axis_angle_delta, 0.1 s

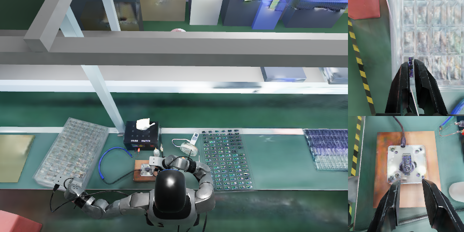R 206 106 68, 2 66 -75, 100 -3 -1, 27. L 108 540 76, 15 51 -85, 96 -27 0, 5. Camera -96 2 1186, 50 -1 -87, 0 -100 1

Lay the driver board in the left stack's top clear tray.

right position: 0.0 0.0 0.0; gripper: 2.5
left position: -0.2 0.0 -1.0; rotation: -0.58 0.80 0.16 0.6; gripper: 0.0
